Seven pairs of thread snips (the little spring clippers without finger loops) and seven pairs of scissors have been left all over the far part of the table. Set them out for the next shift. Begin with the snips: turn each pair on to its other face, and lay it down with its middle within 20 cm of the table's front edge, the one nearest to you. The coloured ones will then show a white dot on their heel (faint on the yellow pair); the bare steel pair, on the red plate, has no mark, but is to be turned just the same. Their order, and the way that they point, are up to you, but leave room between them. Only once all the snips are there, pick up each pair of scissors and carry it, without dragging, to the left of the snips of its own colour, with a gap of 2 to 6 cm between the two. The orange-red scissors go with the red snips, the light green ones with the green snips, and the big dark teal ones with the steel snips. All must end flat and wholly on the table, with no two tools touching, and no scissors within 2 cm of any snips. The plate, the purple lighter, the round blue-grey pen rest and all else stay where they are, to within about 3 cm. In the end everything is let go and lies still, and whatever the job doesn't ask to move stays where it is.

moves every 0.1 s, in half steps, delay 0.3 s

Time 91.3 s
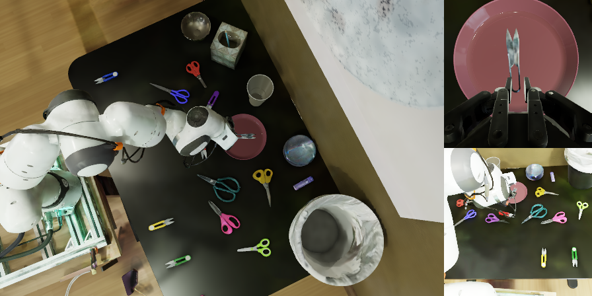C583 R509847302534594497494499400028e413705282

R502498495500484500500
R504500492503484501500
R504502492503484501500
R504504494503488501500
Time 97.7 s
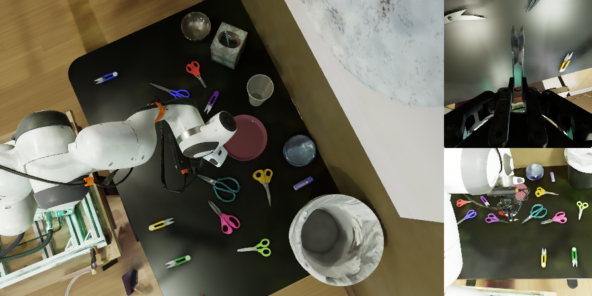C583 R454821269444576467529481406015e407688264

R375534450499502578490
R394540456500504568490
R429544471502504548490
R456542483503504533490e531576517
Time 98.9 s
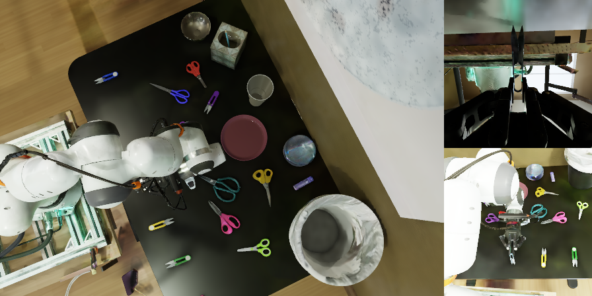C583 R416828250409514462538498408015e423715264

R566582539516502478490
R569590540518502471490
R562596538521502463490
R555598536523502456490
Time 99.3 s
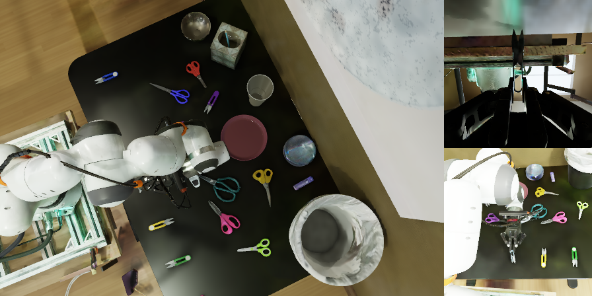C583 R421829252409517462539498408015e424717265

R538592531525504456490
R527578529523504456490
R510554524520504466490
R500536519518506471490
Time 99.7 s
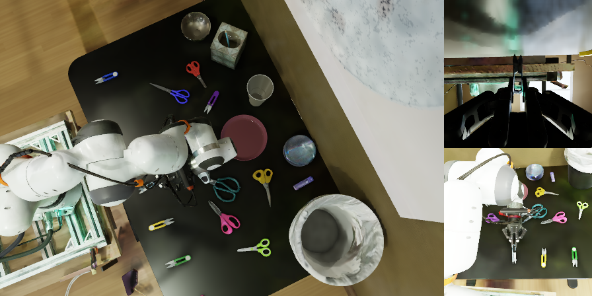C583 R430838255413533462539498408016e424718265

R495520516514506480490
R493514515512506485490
R493512515509506489490
R493512515509506490490
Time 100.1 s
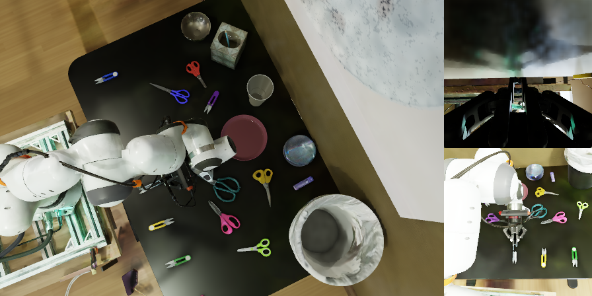C583 R434846257419547464540498408015e423715265

R493512515508506491490
R493512515508506491490
R494510513508506493490
R497506510504504494490
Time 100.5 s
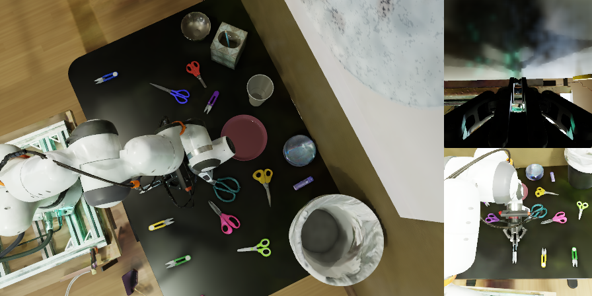C583 R434846257420549464540498408015e423713264

R501504504
R503502501
R503502501
R503502501
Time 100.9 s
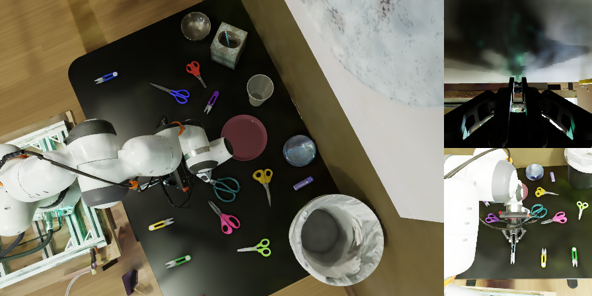C583 R433847258421552468537499407015e422712264

hold
hold
hold
hold
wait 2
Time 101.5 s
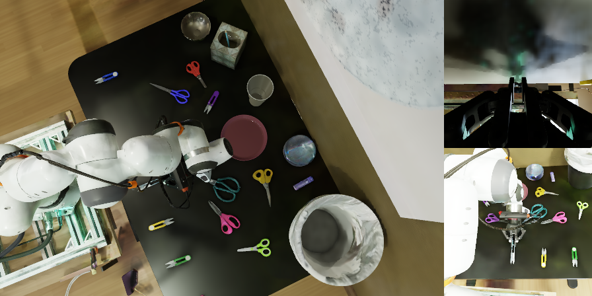C583 R433847258421553468537500407015e422711264

hold
hold
hold
R500500500
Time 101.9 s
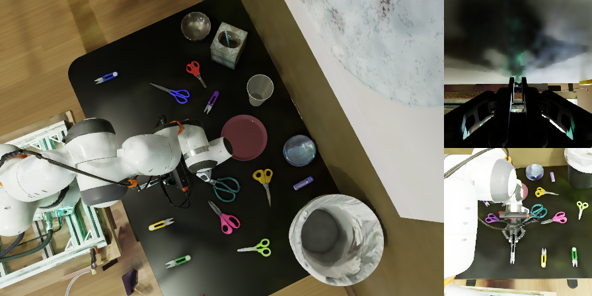C583 R433847258421553468537500407015e422711265

R501498502500500500519
R499496503500500500519
R499496503500500500519
R499494503500500500510
R499488503
R500482500
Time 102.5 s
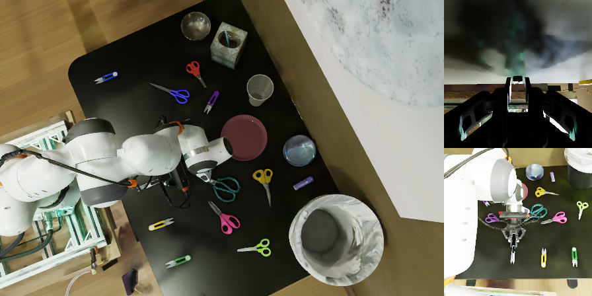C583 R433847258421553468537499407029e422711265

R500462500
R498442501
R500420506504500499500
R499404511506500498500
R509400533516498490500
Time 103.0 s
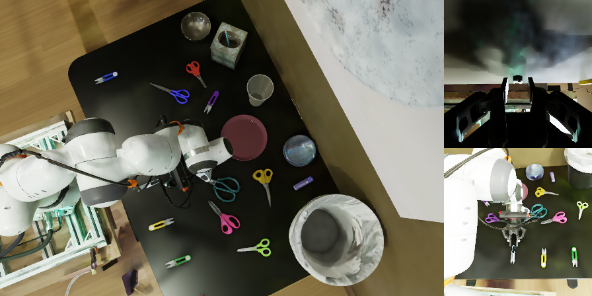C583 R433847259422553468538499407034e421710265

R518404553526496483500
R533424584541492471525
R546448605552488459525
R556468616557486451522
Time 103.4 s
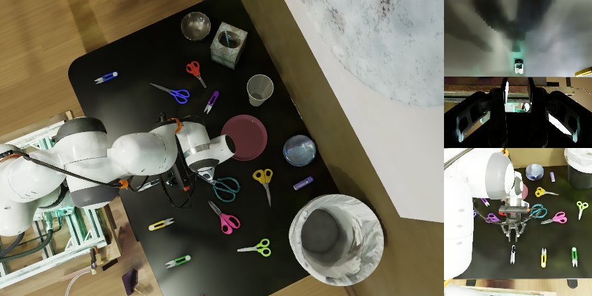C583 R437838261424558471538503408034e418703264

R560478619560484448512
R562482618562482445500
R564484620561480443500
R563486618558478440500
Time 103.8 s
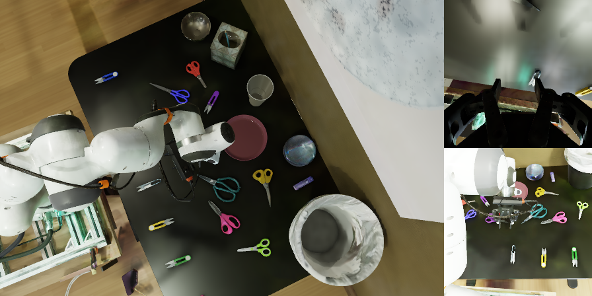C583 R448832279440578484546517413058e411692263

R566486619555476439500
R564486620552474436500
R567484621550474435500
R567486621545474434500
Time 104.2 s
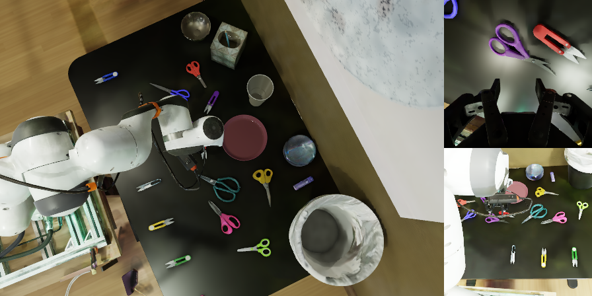C583 R462832300468595508562527426058e406686260

R571490622543476435500
R568500612538478438500
R563506605536480443500
R551522582528486457500
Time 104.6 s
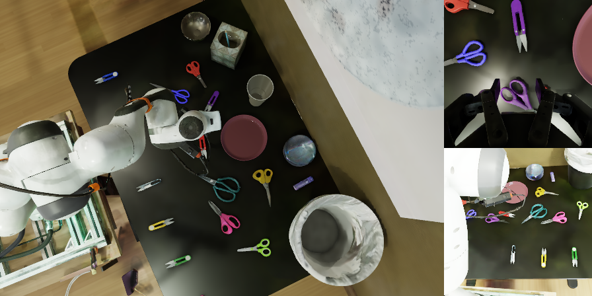C583 R474830320500595530579518441058e407686258

R541534564523490469500
R534544543516492480500
R528548533513494487500
R523546524510496492500
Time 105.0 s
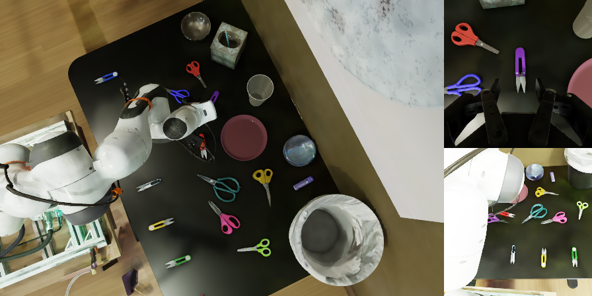C583 R481832334522587544587503450058e415696254

R522542520509496495500
R518530517507498496500
R520520514504498494500
R517514513504498494500
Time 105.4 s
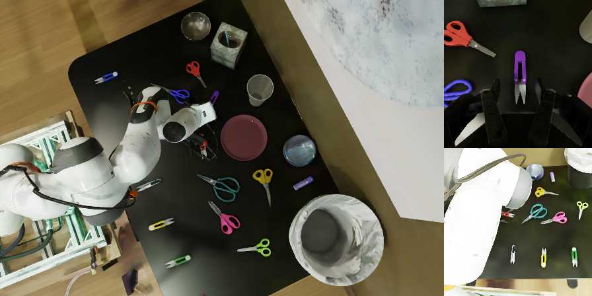C583 R483841336526584548588501452058e421706253

R515512514504496494500
R514512516504496494500
R513514514502498495500
R515512514502498495500
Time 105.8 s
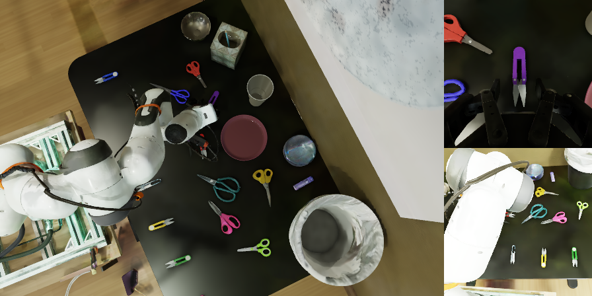C583 R483846337526583549588501452058e424712252

R513510514502498495500
R514504516504496494500
R514498516504496494500
R514494516502498495500
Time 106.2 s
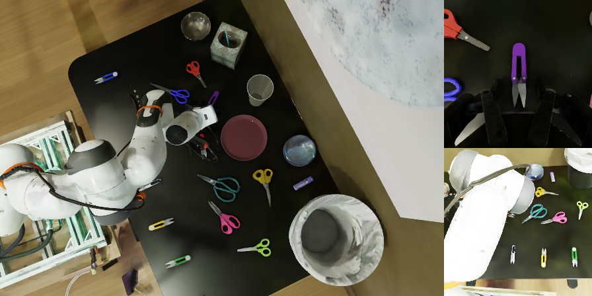C583 R483849336526583549588501452058e425714252

R511494515
R511494513
R509494514
R507496508
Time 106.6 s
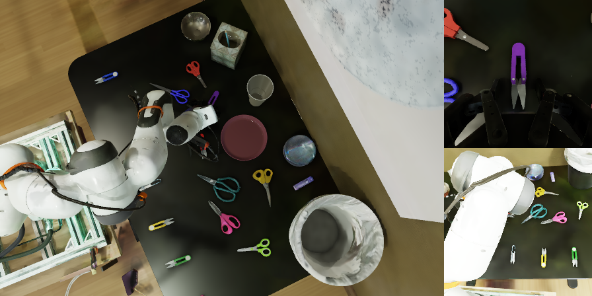C583 R484850337526583549588501452058e425716252

R504496505
R501496504
hold
hold
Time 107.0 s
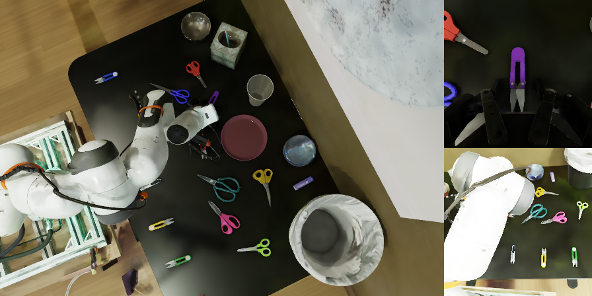C583 R485850338527582550588499453058e425716253

hold
hold
hold
hold
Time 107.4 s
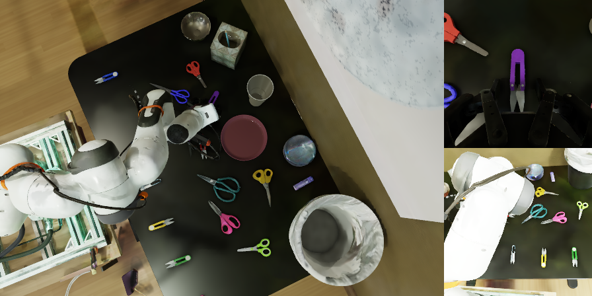C583 R485849339527582550588499453058e425717253

R499500498500500500460
R499500498500498500460
R499500498500498500460
R499500498500500500460
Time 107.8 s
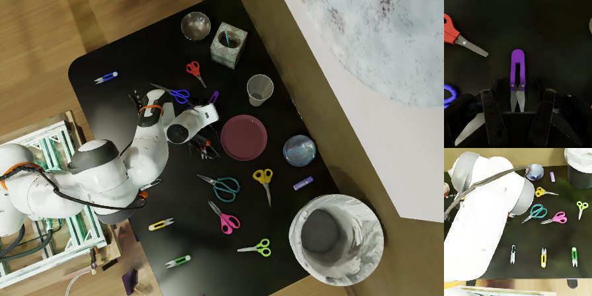C583 R485849339527582550588500453057e425717253

R499502496501500502466
R498504494501500502476
R498504494501500502481
R498504494501500502481
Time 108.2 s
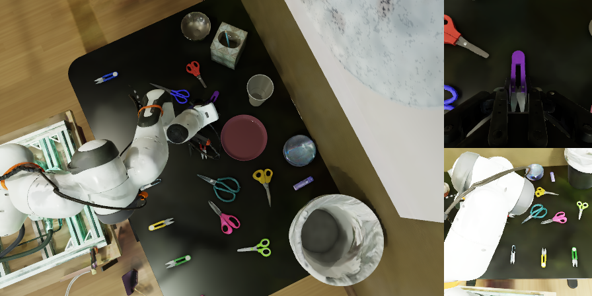C583 R485849339527582550588499453023e425717253

R498504494501500502481
R497504497
R496504499
R494504500
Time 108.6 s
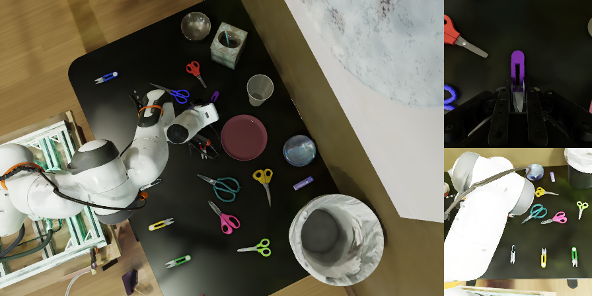C583 R486849339528582550588499453020e425717253

R494504502
R494504502
R494504502
R494504502
R494504502
R494504502
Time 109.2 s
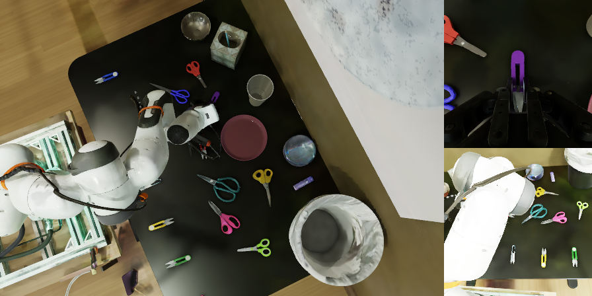C583 R486849338528582550588500452020e425717252

R494504502
R494496502
R494488502
R494462502
R494436502
R490410495497500503490
R486386490494500506490
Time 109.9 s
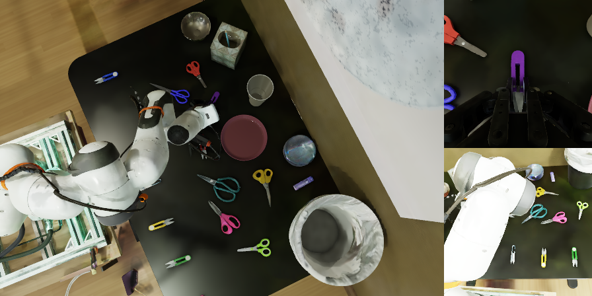C583 R486849338527582551588500452020e425716252

R461382471486506520490
R434386455477510533490
R395408434467516551490
R369428418456520562490
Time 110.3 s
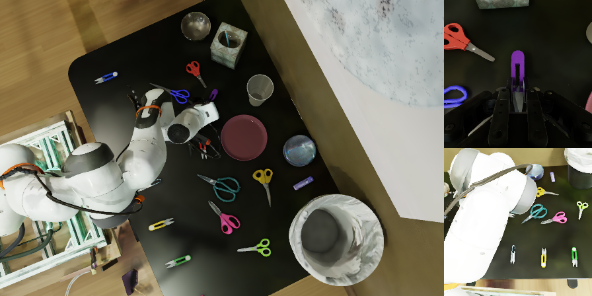C583 R484842339523583551589504454020e423710251

R351442409447526569490
R343446412442528571490
R343448416439530569490
R344454420438530567490
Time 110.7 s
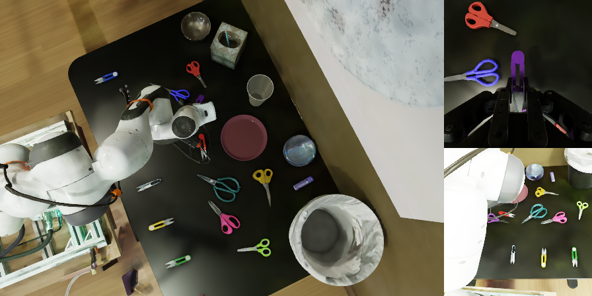C583 R467836330498593538583523449020e412693255

R348462421435528564490
R351468424433524563490
R357474428430522560490
R362478435427518559490
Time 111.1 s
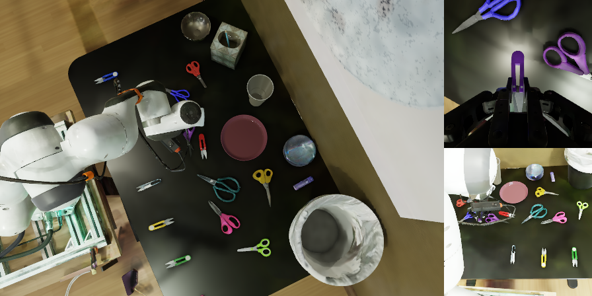C583 R440833315461591510562535430020e402683263

R369492443426514557490
R374504448428512554490
R396520462438508547490
R416530471447506537490
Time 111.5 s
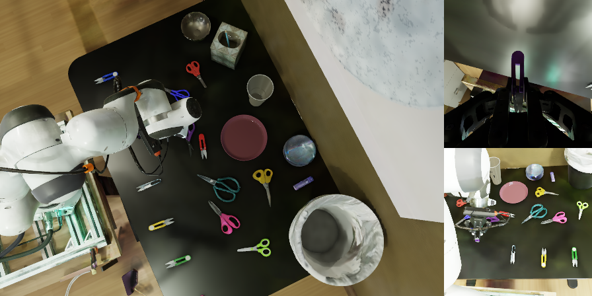C583 R413828300430570485543525413020e403685267

R454534488463502523490e535574554
R479534501475500513490e522560547
R510530516487500505490
R526526527493500498490
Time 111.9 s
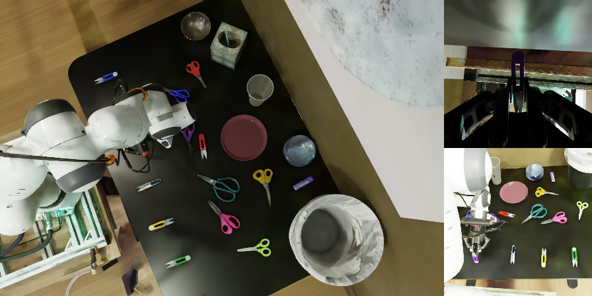C583 R394830290414541471535506406020e410695273

R544526536
R553530537
R558534539499500492490
R558538539501498489490
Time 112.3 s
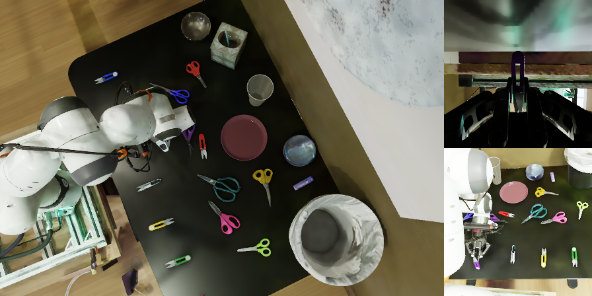C583 R391835288412534468535501406020e414703277

R563548542504498482490
R568560544506498475490
R571568546509498470490
R571574546509498465490
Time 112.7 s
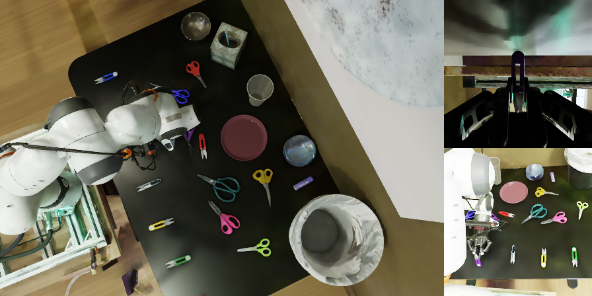C583 R395837290411533468534501406020e416707277

R563570542510500467490
R553564539509500470490
R544554536506500475490
R538546531505498477490
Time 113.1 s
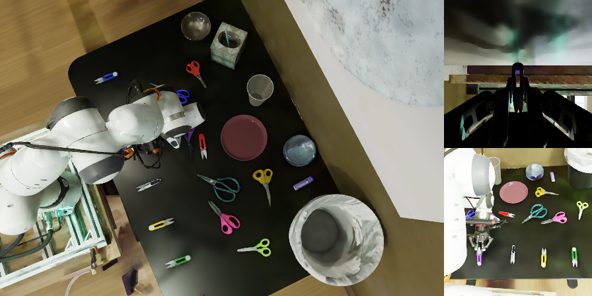C583 R402842292414540469534501406020e416708278

R534540531504498480490
R533538529504498482490
R533538529504498482490
R533540529504498482490
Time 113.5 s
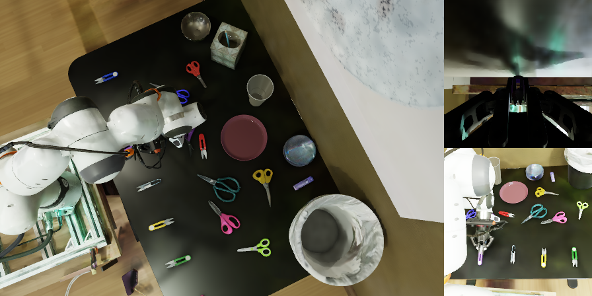C583 R404846293416546470534501406020e416709278

R532538527504498482490
R532536527504498482490
R532534527502498482490
R531534528502498482490
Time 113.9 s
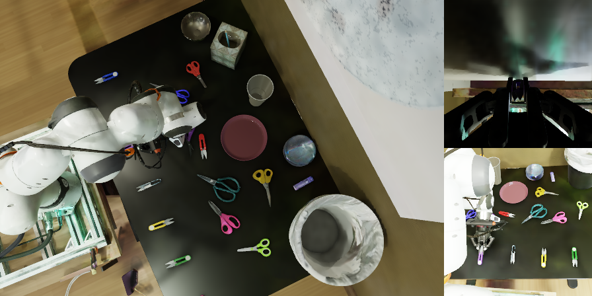C583 R405848294417548470534501406020e416709278

R531534528505498484490
R532534527505498484490
R532534527505498484490
R532534527505498484490
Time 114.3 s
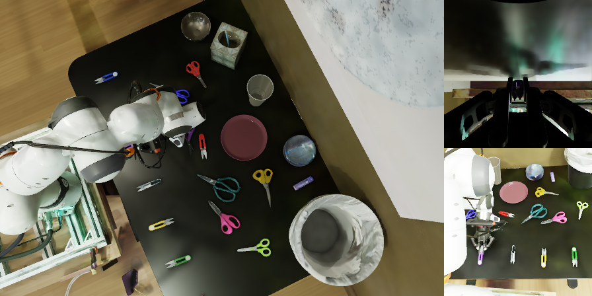C583 R405848294417548470534500406020e416709279

R532534527505498484490
R532534527505498484490
R518520515503500490490
R504504505501500497490
R504504505501500497514
R504502507501500497514
R506500511501500496514
R508498516502500495507
R508492518502500495500
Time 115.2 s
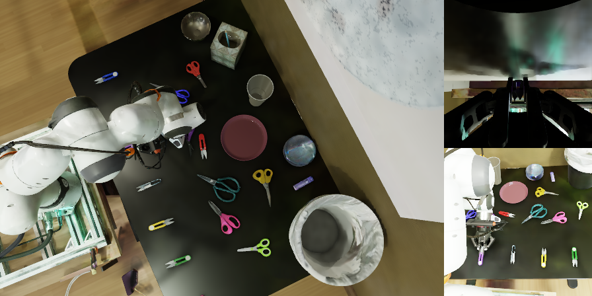C583 R405848292417547470534500406023e417709278

R509486520502500495500
R509466520502500495500
R509446520502500495500
R515428520501500489500
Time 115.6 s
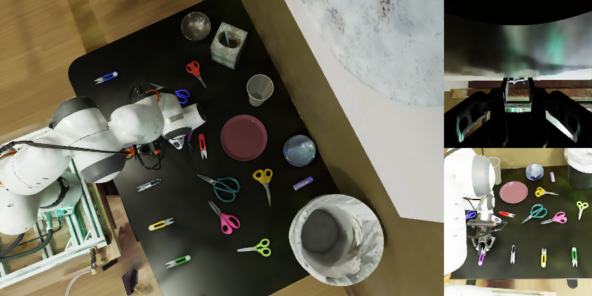C583 R404848292417547470534499406034e417709278

R520414523497502486500
R540414524486508471500
R555418526474514460500
R579438528459524442500
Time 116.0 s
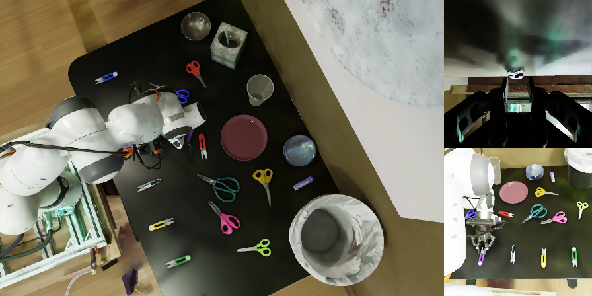C583 R405844292417546469534499406034e415707278

R597458530448532429500
R613476533444540416500
R622488536443546407500
R627490537446552404500
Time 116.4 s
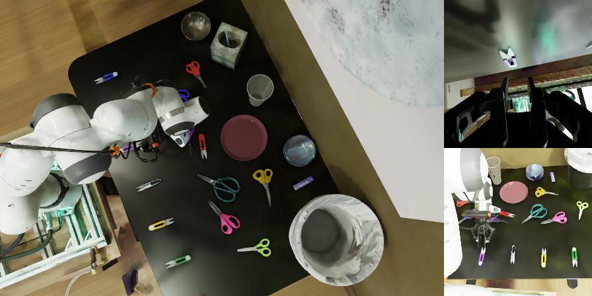C583 R414835293423555468524479405034e410698278

R627490539451556405500
R627488539458560402500
R628486541463564403500
R628486541471566402500
